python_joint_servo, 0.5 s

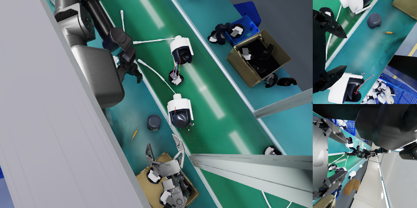R joints -17 -92 65 -113 -44 -57 45, 210 -161 442, -6 99 -12, 97 8 23, 103. L joints -17 81 -73 -140 -35 25 -58, 139 233 153, -10 -10 -99, -77 64 1, 103. Camera 183 -213 1206, 6 23 -97, 97 -26 0
right.servo_j([-0.304, -1.609, 1.128, -1.975, -0.767, -0.988, 0.788])
right.gripper.move(0.103)
left.servo_j([-0.296, 1.408, -1.271, -2.451, -0.614, 0.435, -1.009])
left.gripper.move(0.103)

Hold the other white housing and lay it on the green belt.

left.servo_j([-0.287, 1.599, -1.267, -2.380, -0.537, 0.201, -0.835])
